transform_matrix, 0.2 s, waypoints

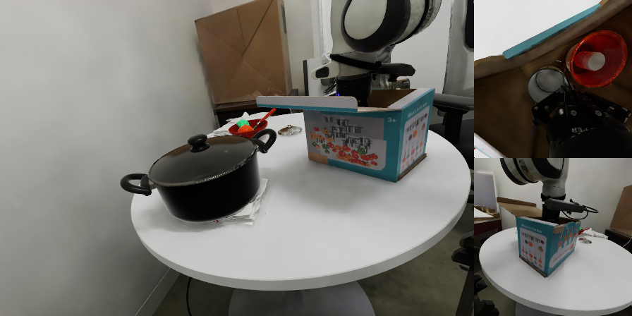R 472 -61 55, 0 0 -100, -90 45 0, 7. Camera 193 471 313, 77 -49 -40, -60 -77 -21
matrix: -0.446 -0.895 -0.002 0.472 -0.895 0.446 -0.002 -0.061 0.003 0.001 -1.000 0.055; gripper: 0.007

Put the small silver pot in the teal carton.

gripper: 0.020
